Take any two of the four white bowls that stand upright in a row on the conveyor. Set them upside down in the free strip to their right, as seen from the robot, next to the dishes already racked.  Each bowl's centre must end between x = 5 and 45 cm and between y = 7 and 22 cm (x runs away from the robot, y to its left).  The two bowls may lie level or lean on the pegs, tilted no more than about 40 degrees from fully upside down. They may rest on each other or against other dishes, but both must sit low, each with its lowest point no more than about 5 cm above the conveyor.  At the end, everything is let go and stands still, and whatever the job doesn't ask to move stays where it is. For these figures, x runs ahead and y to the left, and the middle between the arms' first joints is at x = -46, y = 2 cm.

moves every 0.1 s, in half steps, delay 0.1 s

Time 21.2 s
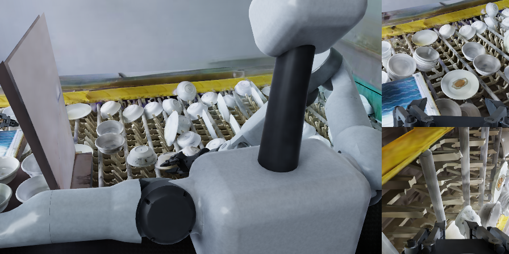C528 R476685524427549548443418498030e594582494 L367624491518560578597501477090e403603365

R517456461498498499505e511446478
R519444468499496497505
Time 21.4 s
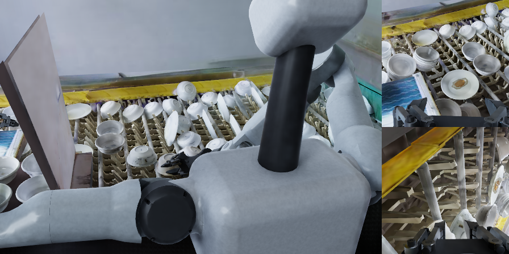C528 R477681520427549547443418498031e596578493 L367624491518560578597501477090e403603365

R520434484499496497513
R518430491499496497511
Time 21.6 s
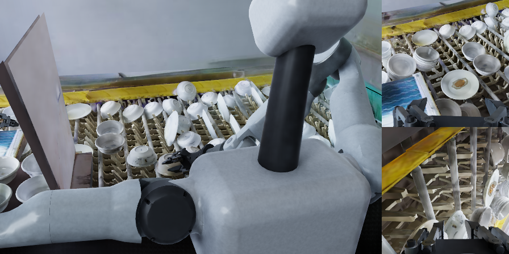C528 R479675517426550545442418497036e598572489 L367624491518560578597501477090e403603365

R516438501500498500512e523440461
R511450504500500500507e513450466
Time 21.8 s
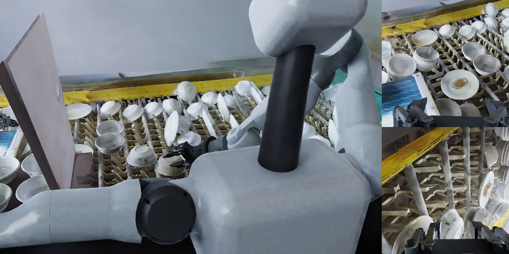C528 R480668517426550544443418497044e601566486 L367624491518560578597501477090e403603365

R509478503
R504494499
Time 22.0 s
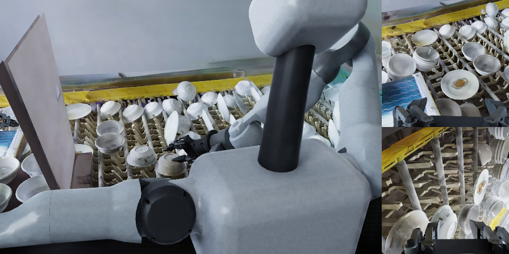C528 R481664518426550545442418496048e602563484 L367624491518560578597501477090e403603365

R503504499
R503506499
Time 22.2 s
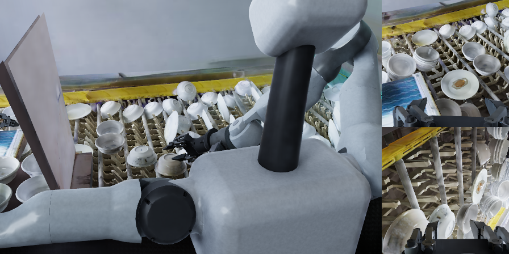C528 R481665517426550545442419496048e602562483 L367624491518560578597501477090e403603365

R504506499
R502504501
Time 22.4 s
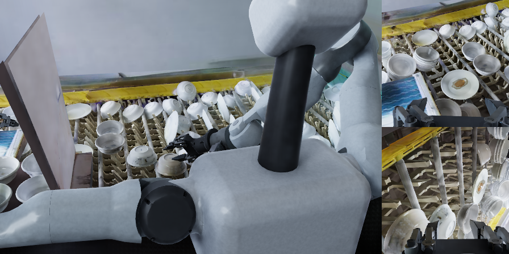C528 R481665517426551545442419496048e602562483 L367624491518560578597501477090e403603365

hold
hold
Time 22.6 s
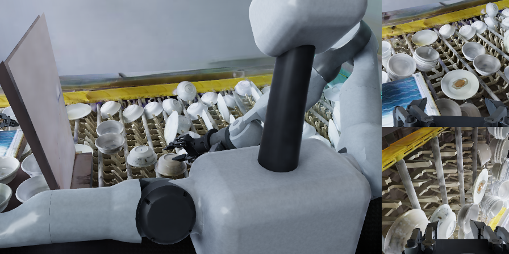C528 R481665517426551545442419497048e602562483 L367624491518560578597501477090e403603365

hold
hold
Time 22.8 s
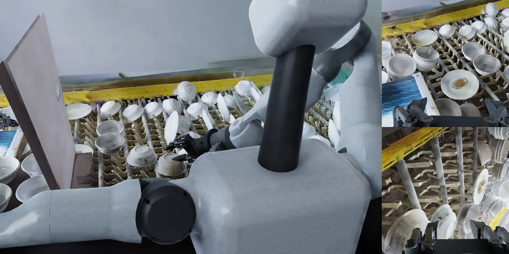C528 R481665517426551545442419497048e602562483 L367624491518560578597501477090e403603365

hold
hold
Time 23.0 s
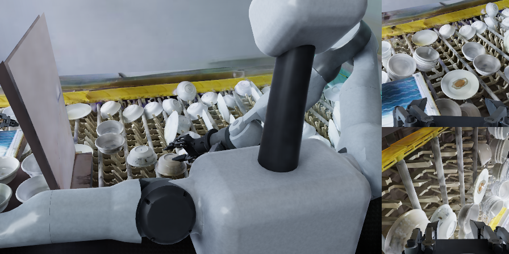C528 R481665517426551545442419497048e602562483 L367624491518560578597501477090e403603365

hold
hold
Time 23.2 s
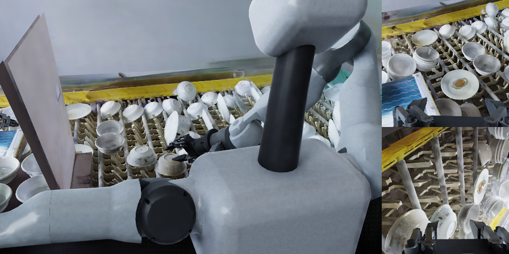C528 R481665517426551545442419497048e602562483 L367624491518560578597501477090e403603365

done
